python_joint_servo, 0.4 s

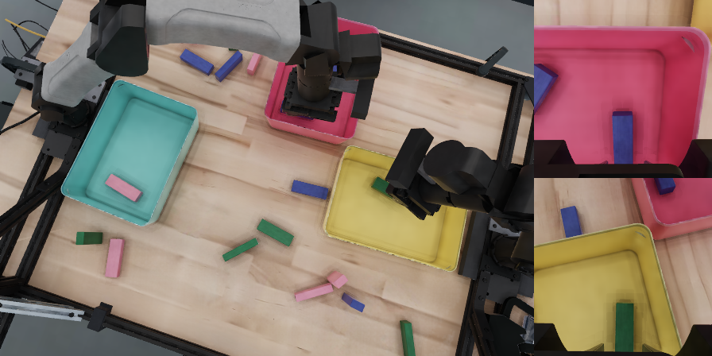R joints -10 68 35 -28 1 1, 45 -226 56, 10 48 -87, 98 -20 0, 41. L joints 19 139 122 -67 2 15, 153 32 44, 0 -12 -99, -100 -7 1, 39. Camera -119 1 710, 16 5 -99, 31 -95 0
right.servo_j([-0.178, 1.179, 0.610, -0.494, 0.015, 0.013])
right.gripper.move(0.041)
left.servo_j([0.328, 2.420, 2.135, -1.172, 0.042, 0.265])
left.gripper.move(0.039)

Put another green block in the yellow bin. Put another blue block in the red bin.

right.servo_j([-0.002, 1.374, 0.965, -0.688, 0.035, 0.113])
right.gripper.move(0.050)
left.servo_j([0.371, 2.175, 2.002, -1.263, 0.026, 0.403])
left.gripper.move(0.055)
